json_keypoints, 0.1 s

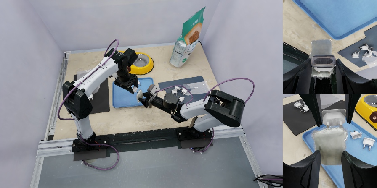R 213 -11 135, 60 80 -5, 80 -60 1, 34. L 247 26 176, 2 -11 -99, 80 -59 9, 38. Camera -190 12 889, 49 -3 -87, -10 -99 -2
{"right": {"points": [140.8, -107.4, 141.1, 190.9, 4.8, 135.1, 234.3, -27.6, 135.8]}, "left": {"points": [244.1, 39.8, 295.3, 270.2, 9.5, 178.5, 223.7, 43.5, 173.6]}}

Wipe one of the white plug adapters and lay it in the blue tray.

{"right": {"points": [140.9, -106.4, 145.1, 204.8, -4.3, 143.1, 220.8, -16.3, 143.3]}, "left": {"points": [254.4, 32.8, 247.0, 252.5, 25.4, 126.9, 236.4, 37.2, 128.1]}}
